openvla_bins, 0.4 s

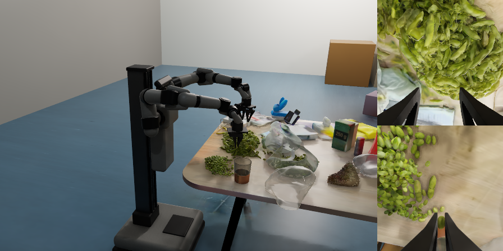R 253 106 1769, 1 94 34, 100 -2 2, 8. L 341 -38 2020, 0 94 34, -65 -26 71, 44. Base. Camera 830, 0 -94 -34

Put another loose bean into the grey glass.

129 128 106 128 116 125 12 128 128 128 128 128 128 127 128 128 128
